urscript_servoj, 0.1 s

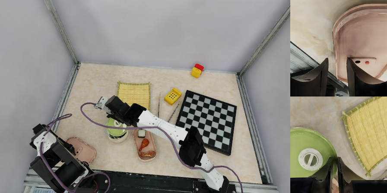R joints 63 134 127 -44 13 -15, 305 186 127, 46 45 -77, 88 -38 30, 7. L joints 52 77 37 -50 0 -12, 98 423 19, 0 0 -100, 90 -44 0, 31. Camera -81 45 943, 53 2 -85, 8 -100 2
servoj([1.0922, 2.3434, 2.2211, -0.7740, 0.2183, -0.2615]) # right
rq_move(235) # right
servoj([0.9109, 1.3408, 0.6469, -0.8680, 0.0033, -0.2021]) # left
rq_move(164) # left

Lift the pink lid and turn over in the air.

servoj([1.1059, 2.3384, 2.2084, -0.7715, 0.2200, -0.2348]) # right
rq_move(255) # right
servoj([0.9114, 1.3481, 0.6408, -0.8720, 0.0018, -0.2019]) # left
rq_move(167) # left
